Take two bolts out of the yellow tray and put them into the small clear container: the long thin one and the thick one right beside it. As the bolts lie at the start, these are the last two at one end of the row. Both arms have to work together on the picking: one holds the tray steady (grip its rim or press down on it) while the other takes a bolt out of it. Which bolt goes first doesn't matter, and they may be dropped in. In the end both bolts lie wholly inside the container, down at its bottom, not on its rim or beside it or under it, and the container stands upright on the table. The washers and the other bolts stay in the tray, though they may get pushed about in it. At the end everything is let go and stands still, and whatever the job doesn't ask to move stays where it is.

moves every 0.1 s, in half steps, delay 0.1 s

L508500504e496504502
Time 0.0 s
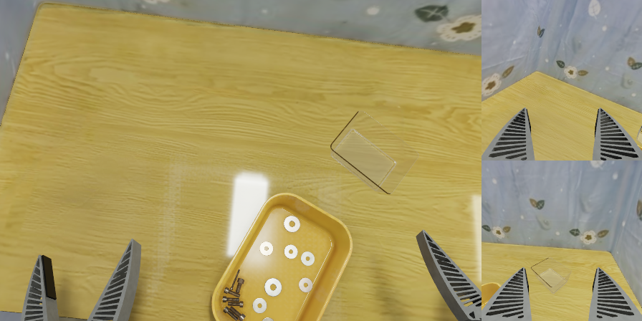C574 R580616261493533594600502507119e570579097 L455618254497534594594470514119e476578091

L527500515500504498500e482518507
L555500531500508496500e463536516
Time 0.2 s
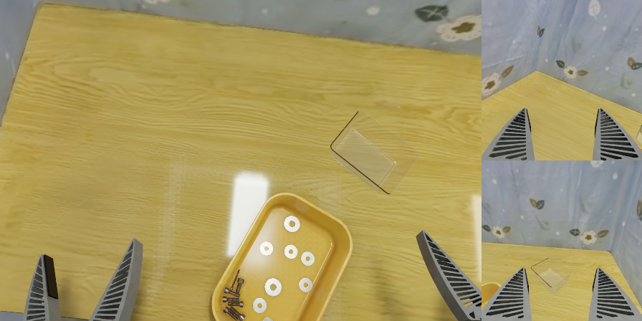C574 R580616261493533594600502507119e570579097 L457618255498534594594469513119e474580092

L584502542500512496500e445552527
L612504543500516498500e430560539
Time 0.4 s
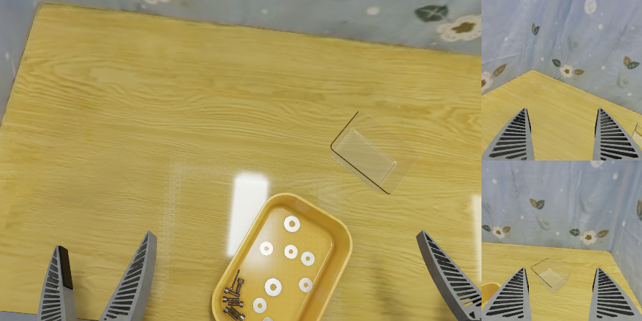C574 R580616261493533594600502507119e570579097 L465618259502534594594467510119e469584094

L631512534496520502500e418566550
L641518521494522508500e411566564
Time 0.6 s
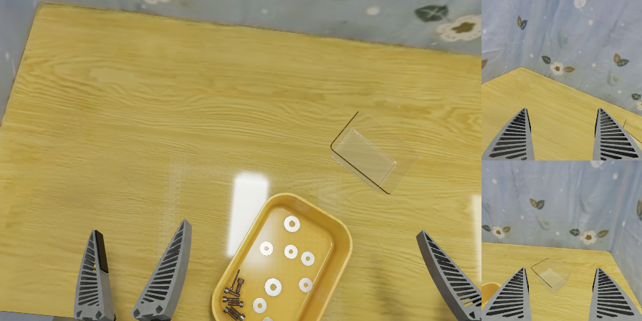C574 R580616261493533594600502507119e570579097 L477619263508535593594466505119e462591099

L642526503493526516500e407564574
L633534484493528524500e406554582
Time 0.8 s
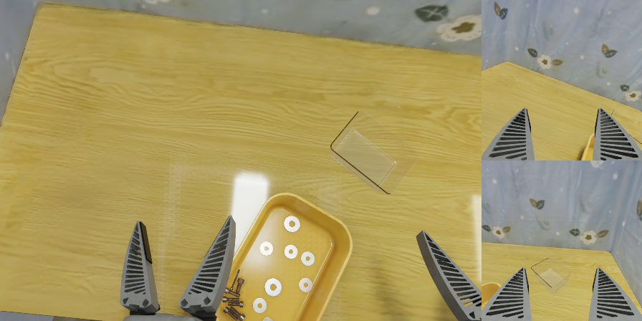C574 R580616261493533594600502507119e570579097 L489621263512538592595469500119e456595103

L612544467493526530500e410546588
L586550456492524536500e414536590
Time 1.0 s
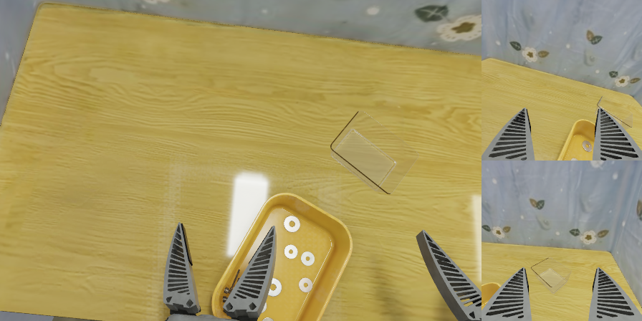C574 R580616261493533594600502507119e570579097 L504626260518543589597478491119e445601113

L556552453496522540500e422524587
L530546455498520540500e432512577
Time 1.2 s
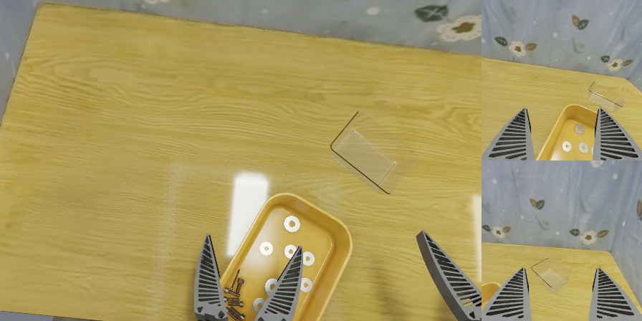C574 R580616261493533594600502507119e570579097 L511631254519547586598490484119e438604121

L510542460500516536500e443504563
L497530472503512528500e458500548
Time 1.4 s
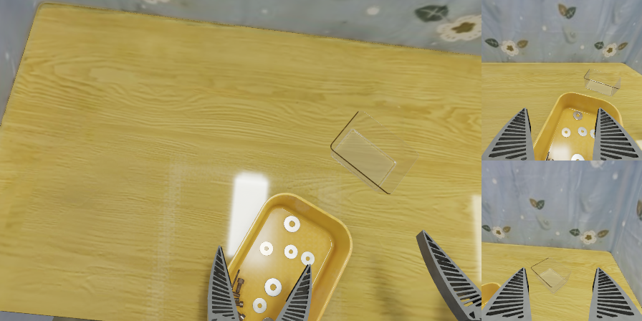C574 R580616261493533594600502507119e570579097 L513635250518550585598502478119e432604127

L493520486501506518500e473498531
L494510496502502508500e491502516
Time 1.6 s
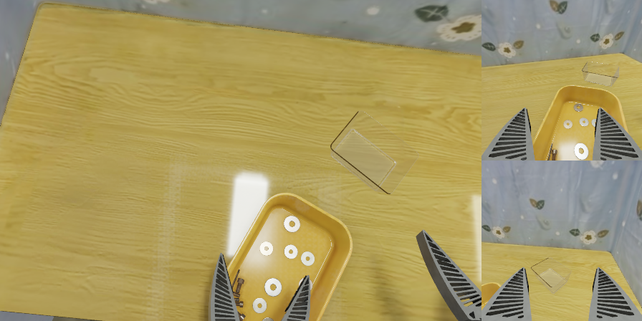C574 R580616261493533594600502507119e570579097 L512637248517550585597508476119e429604130

L500504500
hold
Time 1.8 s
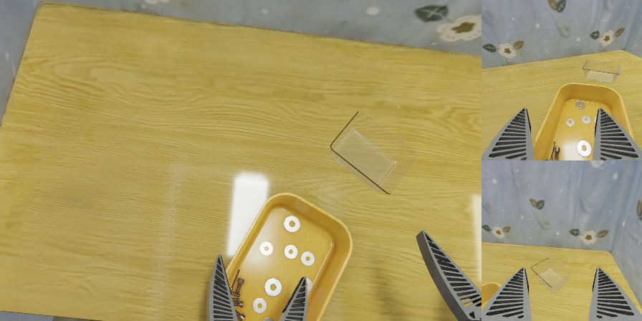C574 R580616261493533594600502507119e570579097 L512638248516550585597509476119e429604131

hold
hold
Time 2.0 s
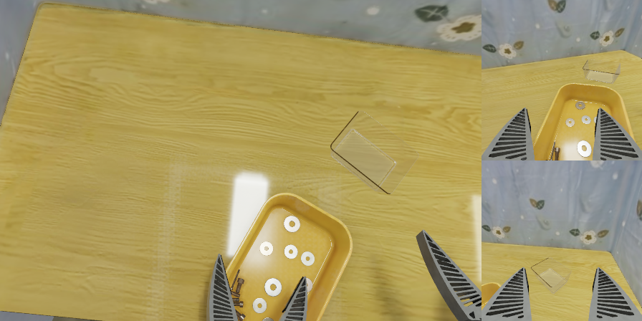C574 R580616261493533594600502507119e570579097 L512638248516550585597509476119e428604131

R480514501496498504495 L500502498500500502495
R460528502494496508495 L500502498498500502495
R446538506492494510492 L498504500498500502492
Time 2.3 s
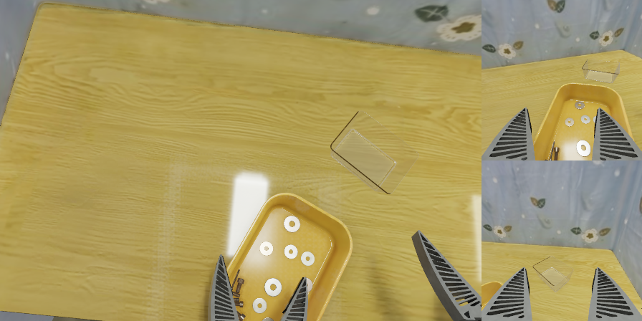C574 R576619261490535593600505509114e570580097 L512638248516551585596510475114e429604131

R442544505490494510492 L498500502500498500492
R450538506490494508492 L498500500500498500492e515500483
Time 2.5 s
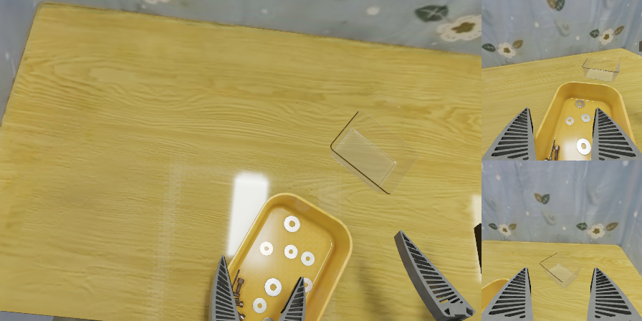C574 R572622261488537592599508510109e570581098 L512638248516551585596510476109e429605131

R450538506490494508492 L500504498498498500492e517502481
R444540507490494508492 L500512494496500500492
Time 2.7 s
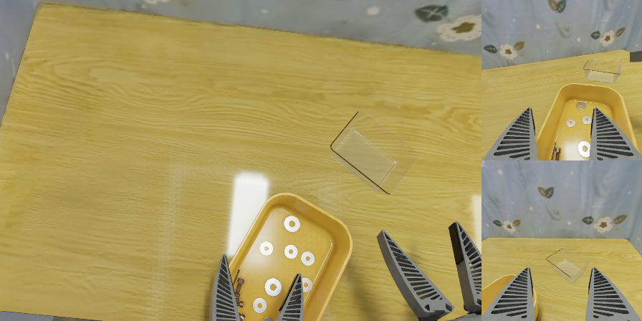C574 R565627262484541590598512512101e570585100 L512638248516551585597510477101e430605130

R444542507490494508492 L498512496498500502492
R446544506490494510492 L498512494496498502492
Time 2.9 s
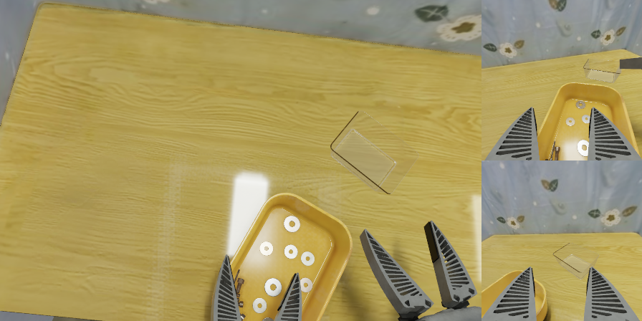C574 R561630262481543588598515513096e570587102 L512638248515551585597510477096e431605129

R446546506488494509492 L498512494496498502492e523506487
R446544506488494509492 L496512496496498502492
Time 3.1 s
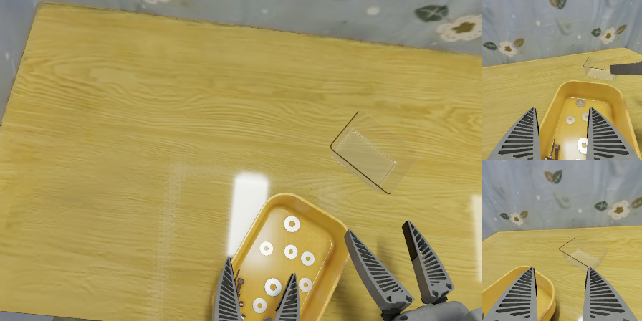C574 R554636262477547585597519515088e569591105 L512639248514552584597510477088e432605128

R466550506486494505492 L498518492496496504492
R482560503484494501492 L494520492494494504492
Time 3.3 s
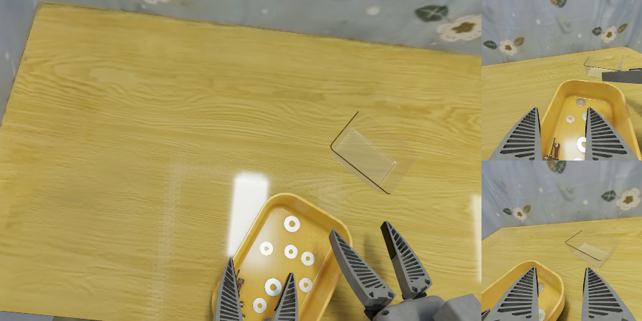C574 R550641262474551582596522516081e568595108 L512640247513553584597510478081e434606127

R494538504490496500492 L496514494496498502492
R498528504496500500492 L494516496496496504492
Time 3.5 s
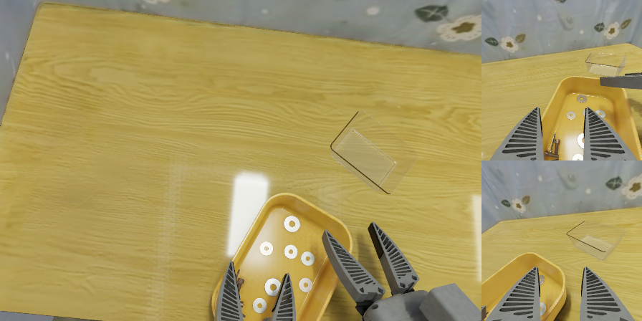C574 R549645263473554580596523517075e568598111 L511642247512554583597511479075e436606127

R500532502498500500492 L494524492494494506492e535510488
R500522502500500500492 L492530492490492506492e547512484
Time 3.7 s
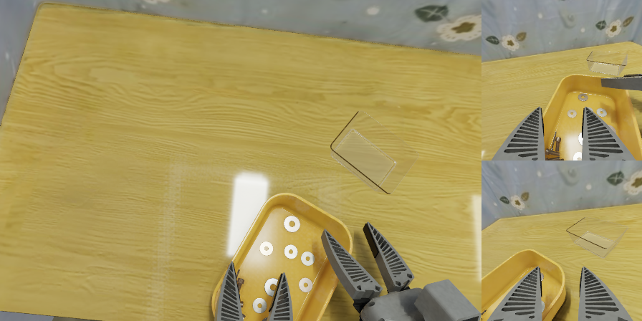C574 R549649263474555579596523516068e568598112 L510643246509555583597513481068e438607126

R500506502500500500492 L492534490488492503492
R500500500500500500492 L494524492492494504492
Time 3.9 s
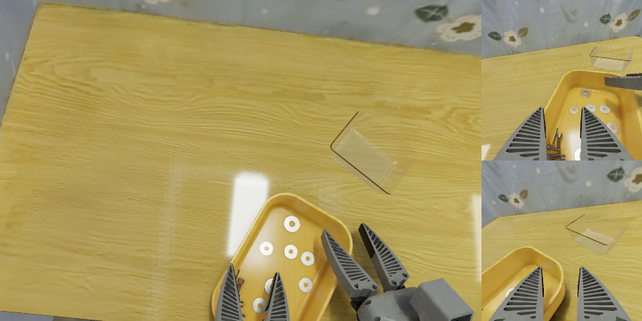C574 R549649263474555579596523516061e568598112 L509645247506558582598512484062e442608125

R500500500500500500492 L499530486492496504492
R500500500500500500492 L501536482490498506492
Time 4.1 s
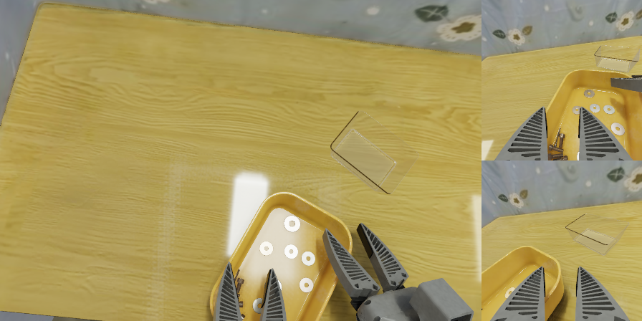C574 R549649263474555579596523516055e568598112 L508645247503558582598513487056e445609125

R500500500500500500492 L503542478488498505492e535502486
R502500500500500500492 L505542478488500505492e531500483
